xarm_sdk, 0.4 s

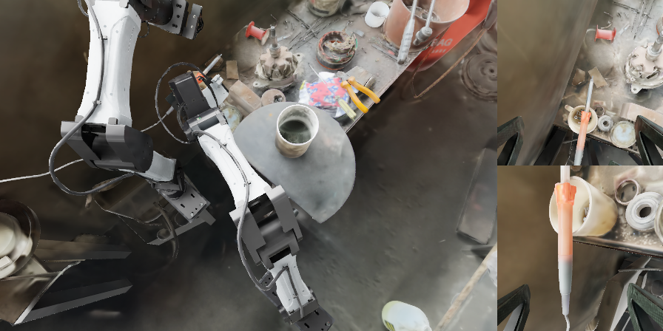R 194 331 134, 24 65 -72, 7 -76 -65, 86. L 291 416 307, 57 19 -80, 33 -94 1, 98. Camera 9 -56 849, 22 20 -96, 67 -74 0
right.set_servo_cartesian([193.8, 331.1, 133.8, -138.1, -13.4, -6.1])
right.set_gripper_position(742)
left.set_servo_cartesian([291.1, 415.7, 307.2, 179.6, -36.9, 19.4])
left.set_gripper_position(850)

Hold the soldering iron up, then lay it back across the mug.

right.set_servo_cartesian([198.9, 346.1, 136.6, -135.5, -12.8, -7.3])
right.set_gripper_position(732)
left.set_servo_cartesian([291.1, 415.7, 307.0, 179.6, -36.9, 19.4])
